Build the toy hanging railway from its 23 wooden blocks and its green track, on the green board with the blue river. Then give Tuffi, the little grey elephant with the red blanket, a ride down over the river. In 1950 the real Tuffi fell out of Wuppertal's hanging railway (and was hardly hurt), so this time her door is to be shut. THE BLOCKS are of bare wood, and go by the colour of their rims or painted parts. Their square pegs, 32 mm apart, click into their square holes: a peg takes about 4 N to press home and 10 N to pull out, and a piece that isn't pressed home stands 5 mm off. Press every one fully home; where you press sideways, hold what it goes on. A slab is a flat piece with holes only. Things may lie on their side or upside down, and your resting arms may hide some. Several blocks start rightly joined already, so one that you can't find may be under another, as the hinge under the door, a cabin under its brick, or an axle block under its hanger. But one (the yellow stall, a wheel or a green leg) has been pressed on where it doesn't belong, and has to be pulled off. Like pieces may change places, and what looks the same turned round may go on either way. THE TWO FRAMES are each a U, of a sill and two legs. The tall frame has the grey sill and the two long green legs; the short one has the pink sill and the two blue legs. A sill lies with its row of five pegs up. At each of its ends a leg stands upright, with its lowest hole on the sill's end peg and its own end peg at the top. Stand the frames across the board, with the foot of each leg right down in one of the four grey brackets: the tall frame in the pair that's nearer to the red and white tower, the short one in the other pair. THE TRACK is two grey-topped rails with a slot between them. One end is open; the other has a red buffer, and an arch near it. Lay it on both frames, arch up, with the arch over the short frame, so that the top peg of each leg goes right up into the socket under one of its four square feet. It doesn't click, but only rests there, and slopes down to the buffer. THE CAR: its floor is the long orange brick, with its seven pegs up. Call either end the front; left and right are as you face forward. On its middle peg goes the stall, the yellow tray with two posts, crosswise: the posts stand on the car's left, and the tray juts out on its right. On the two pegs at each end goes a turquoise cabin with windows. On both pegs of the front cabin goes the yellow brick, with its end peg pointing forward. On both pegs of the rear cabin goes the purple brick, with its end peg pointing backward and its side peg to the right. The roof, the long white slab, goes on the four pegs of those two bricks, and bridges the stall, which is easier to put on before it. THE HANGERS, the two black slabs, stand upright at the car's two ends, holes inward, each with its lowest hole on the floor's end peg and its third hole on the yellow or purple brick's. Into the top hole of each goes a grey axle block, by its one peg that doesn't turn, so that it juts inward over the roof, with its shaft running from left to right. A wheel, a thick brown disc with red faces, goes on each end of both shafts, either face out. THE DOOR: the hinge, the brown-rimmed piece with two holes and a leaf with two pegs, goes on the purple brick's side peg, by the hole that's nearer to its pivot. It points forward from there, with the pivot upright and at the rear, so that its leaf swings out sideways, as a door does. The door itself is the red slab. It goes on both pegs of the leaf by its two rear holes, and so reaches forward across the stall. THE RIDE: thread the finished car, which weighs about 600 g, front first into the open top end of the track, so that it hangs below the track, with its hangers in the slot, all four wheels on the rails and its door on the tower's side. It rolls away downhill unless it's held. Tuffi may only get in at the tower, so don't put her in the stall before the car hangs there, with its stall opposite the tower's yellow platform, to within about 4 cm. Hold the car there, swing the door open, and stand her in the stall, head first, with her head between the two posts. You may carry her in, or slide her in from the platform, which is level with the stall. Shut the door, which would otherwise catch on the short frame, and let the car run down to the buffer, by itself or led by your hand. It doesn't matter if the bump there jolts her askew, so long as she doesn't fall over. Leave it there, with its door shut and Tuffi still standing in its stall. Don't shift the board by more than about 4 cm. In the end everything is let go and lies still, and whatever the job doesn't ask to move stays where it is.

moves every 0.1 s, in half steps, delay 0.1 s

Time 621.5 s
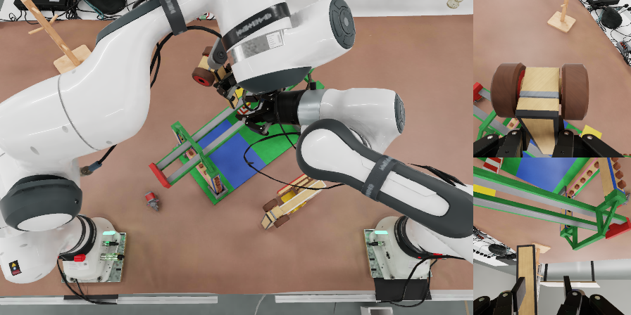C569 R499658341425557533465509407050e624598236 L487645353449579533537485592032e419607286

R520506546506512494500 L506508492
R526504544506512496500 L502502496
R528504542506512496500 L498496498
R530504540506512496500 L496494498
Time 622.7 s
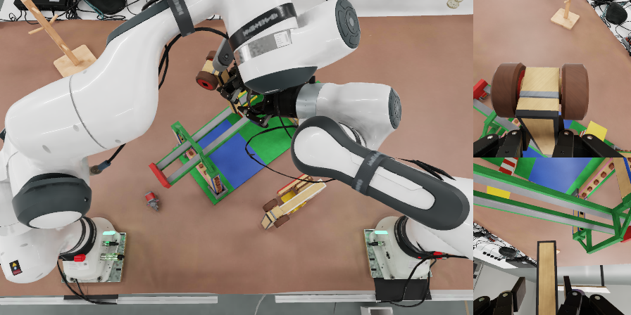C569 R501658347429559538461512409050e622598238 L489647352449580530537488592032e421609287

L494500500
R502498498 L496500500
R502498498
R502498498
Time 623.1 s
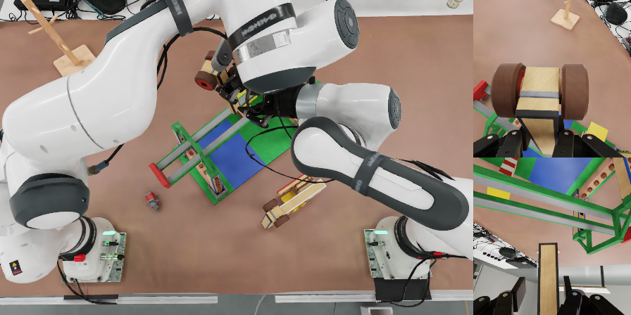C569 R501659347429559538461512409050e622598238 L488647351448580530537489592032e420608287

R502498498
R502498498 L502502502
R502498498 L504502504
R502498498 L504500504
R502498498 L504500504
R502498498
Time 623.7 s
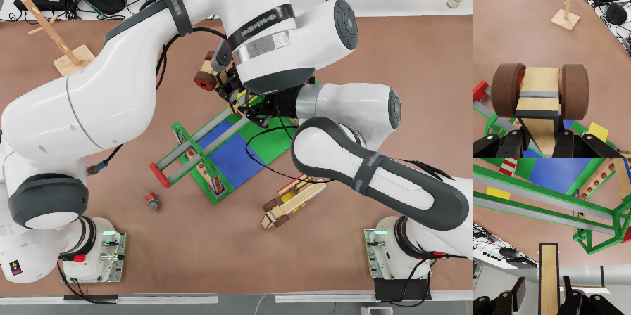C569 R501659347429559538461512409050e622598238 L488647351448580531537489592032e420608287

R502498498
R502498498
R502498498
R498500498
R494504500500500502500
R490508502
R486512504
R480516506
R474522510
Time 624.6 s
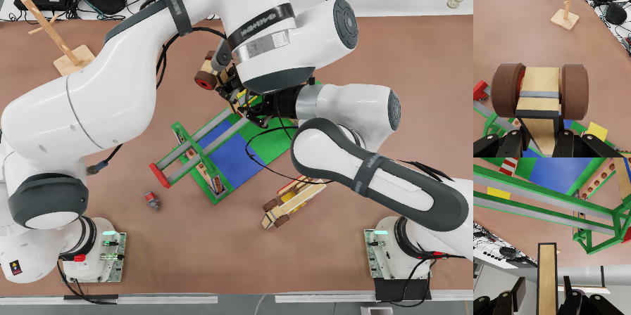C569 R501659347429559539460513409050e622598238 L488647352449580531537488592032e420608287

R468524514
R466526520
R462522524
R460516528
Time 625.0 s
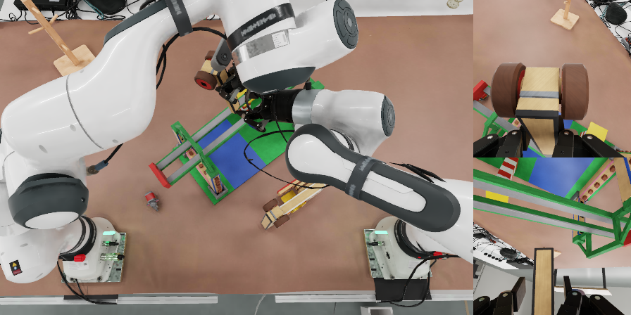C569 R500662347430559540460513409050e621597240 L488647352449580531537488592032e420608287

R462510526498498506500
R464506524498498506500
R464506522498498506500
R466506520498498506500
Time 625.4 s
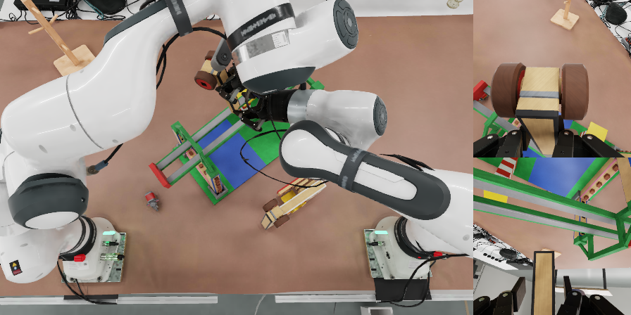C569 R498664348430559540460514409050e619596244 L488647352449580531537488592032e420608287

R468506520498498506500
R470504518
R472504518
R474502516498498504493
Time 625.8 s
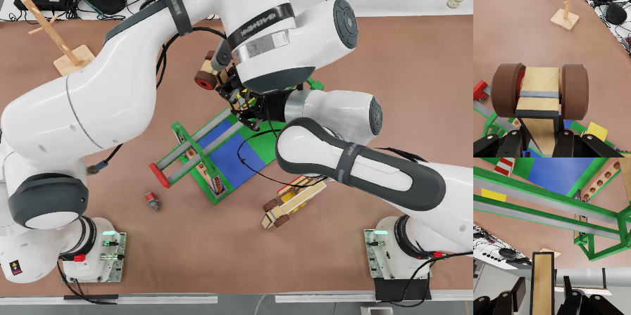C569 R497665349430559540460513409050e618595247 L488647352449580531537488592032e420608287

R476500516498500504493
R476498516498500504494
R478498514
R478498514
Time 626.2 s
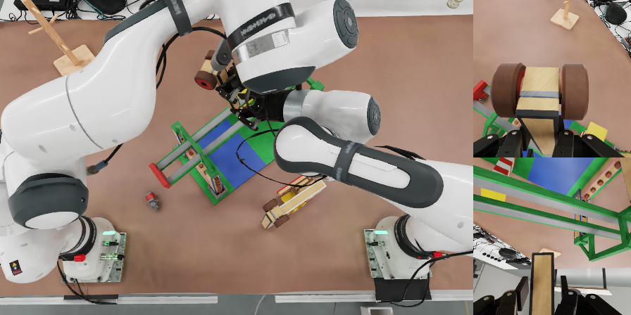C569 R496665349430559540460514409043e618594249 L488647352449580531537488592032e420608287

R480500512
R486502510
R492502506
R496502502
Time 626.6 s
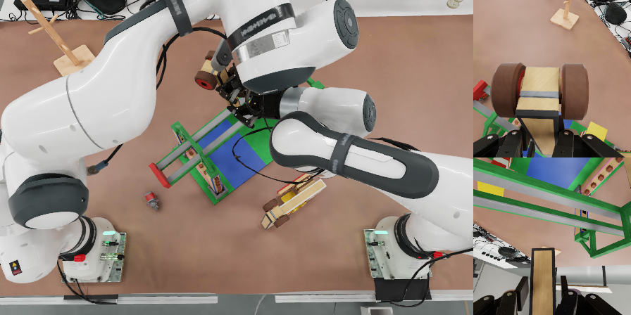C569 R494665351429558539460512409043e617594252 L488647352449580531537488592032e420608287

hold
R502498494500500500493
R504498494502500500493
R504498494502500500493
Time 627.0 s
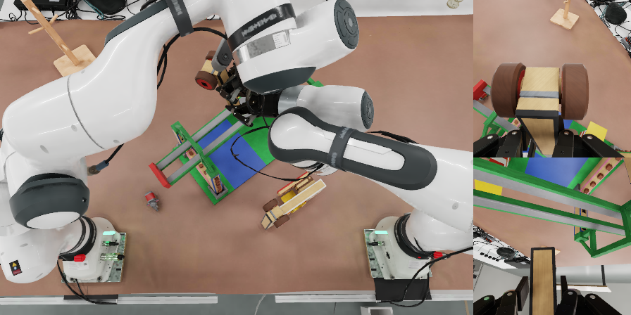C569 R493665351428558539460511409039e616593254 L488647352449580531537488592032e420608287

R504496496
R504496496
R504496496
R504496496
R504496496
R504496496
R504498496
R504498498500500500492
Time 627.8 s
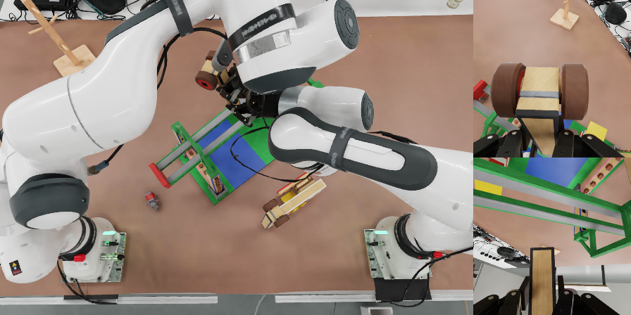C569 R493665351428558539460512409036e616593254 L488647352449580531537488592032e420608287

R504500498500500500492
R504500498500500500493
R504502496
R504502498
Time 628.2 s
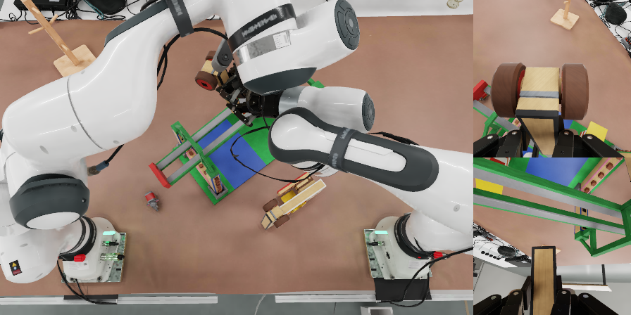C569 R493665351428557539460512409032e617593253 L488647351449580531537488592032e420608287

R502502498
R502504498 L496502502
R502504498 L496502502
R502504498 L496502502
R502504498 L496502502
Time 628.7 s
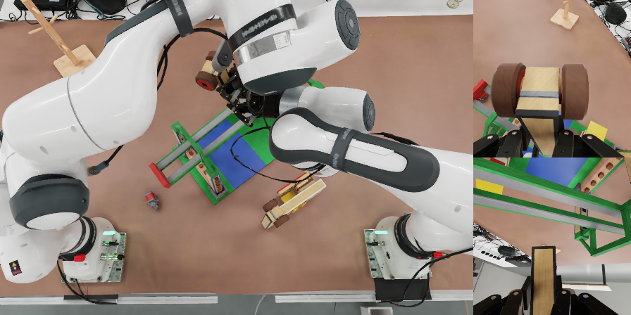C569 R493664351428557539460512409032e617593253 L489647351449580531537488592032e420608287

R502504498498500498468 L496502502
L496502502
L496502502
L496502502
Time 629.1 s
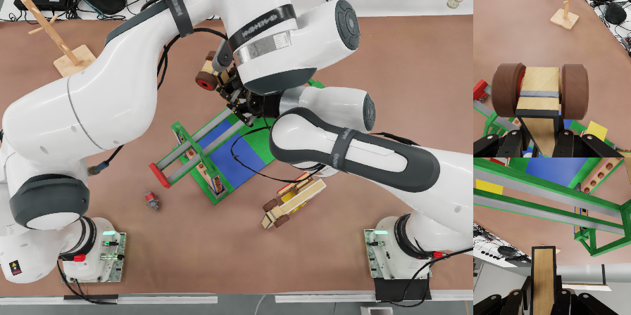C569 R493664351428557539460512409032e617593253 L489647351449580531537488592032e420608287

L496500502
L496500504
L496500504
L498500504
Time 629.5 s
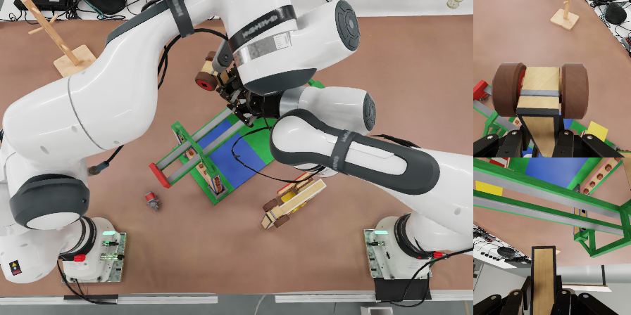C569 R494665351428558539460511409032e617594252 L488647351449580531537489592032e421608287

L498498504
L498498504
hold
hold
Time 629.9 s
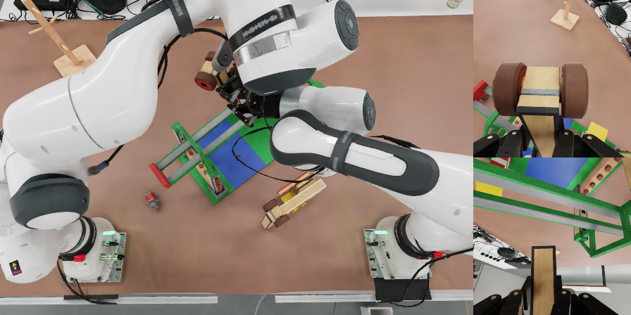C569 R494665351428558539460511409032e617594252 L488647351448580531537489592032e420608287

hold
hold
hold
L500498498500500498519
L500498498500500498519
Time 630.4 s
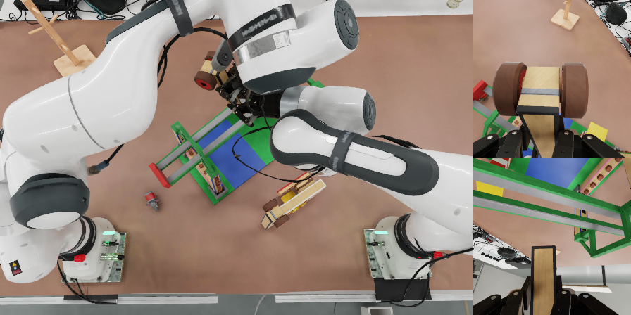C569 R494665351429558539460511409032e617594252 L488647352448580531537488592032e420608287

L500498498500500498519
L500498496500500498514
R498490508 L506500490
R498490508 L508502486
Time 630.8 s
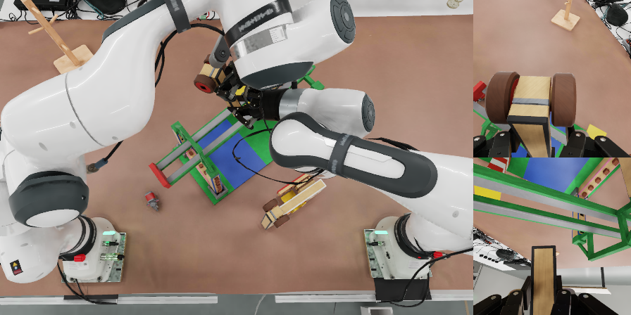C569 R494666350429559538460511409032e617594252 L487647353449580530536488593051e420608288

R498490508 L508502486
R498490508 L508504486
R498490508 L506504488
R498490508 L504504492
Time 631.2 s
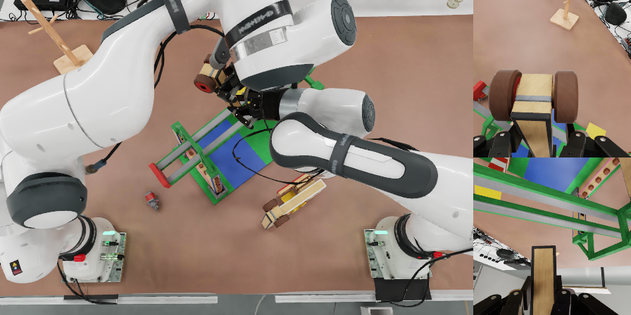C569 R494666350429559539460511409032e617594252 L488646352449580531537488592051e420608287

R496490508 L502504496
R496492506
R498496504
hold
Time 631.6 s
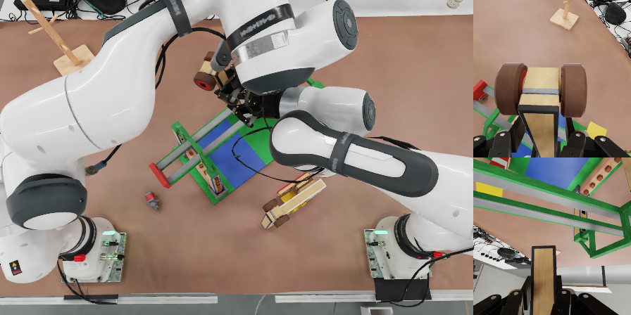C569 R494665351429558539460512409032e617594252 L488647352449580531537488592051e420608287

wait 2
L502496498
L506492496
L510484494
L516476490
L522468488500504500500
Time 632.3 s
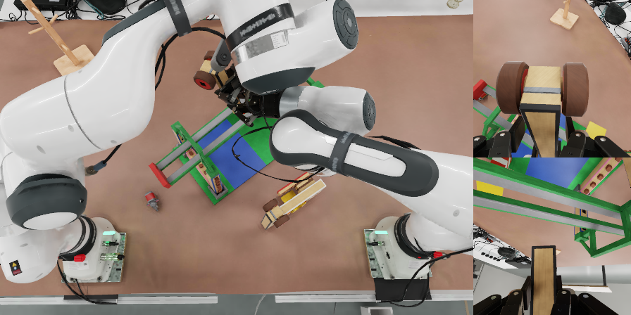C569 R494665351429558539460511409032e617594252 L488646351449580531537487592051e420608287

L526464486498510502500
L532464486498516504500
L532462490500522506500
L522450478498526506500
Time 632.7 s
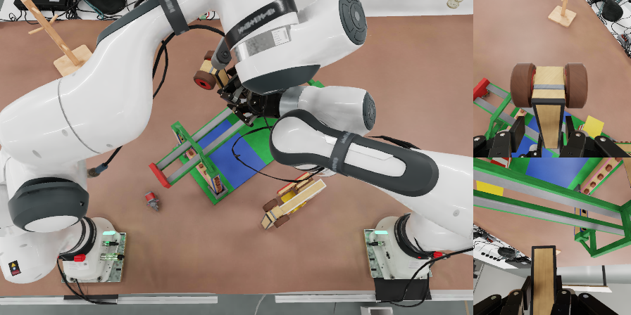C569 R494665351429558539460511409031e617594252 L491641348452582533540487591051e421608286

L510438462496530508500
L499426450494534508500
L490432458496528508500
R506504492500496500490 L474434454494528506500
